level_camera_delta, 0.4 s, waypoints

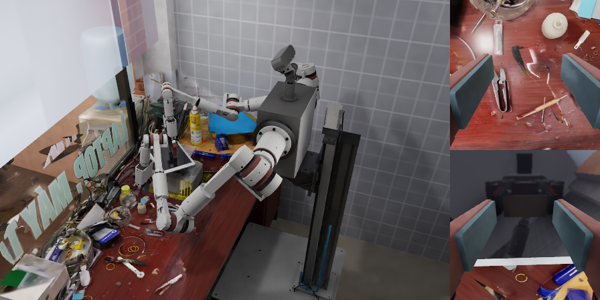R -263 1183 1721, 1 100 0, -44 0 90, 49. L -369 1221 1420, -17 98 7, 39 0 92, 58. Base. Camera 1375, 0 56 83, 100 0 0

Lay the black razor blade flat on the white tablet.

R536449524500499500506 L500500500500500500501 B500500501
